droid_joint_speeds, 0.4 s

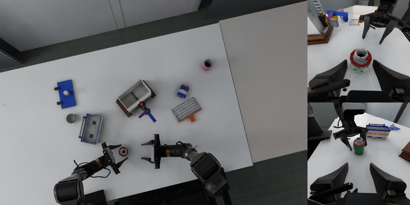R joints 32 109 -27 -56 -55 12, 221 -7 46, 17 86 -48, 98 -21 -2, 61. L joints -4 113 -23 76 -61 -10, 240 102 31, 22 -84 -49, -97 -26 1, 72. Camera 237 -64 1499, 15 -3 -99, -22 -98 0

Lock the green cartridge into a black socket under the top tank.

[0.00, 0.00, 0.00, 0.00, 0.00, 0.00, 0.38, -0.05, 0.03, -0.02, -0.06, 0.00, 0.01, 0.28]
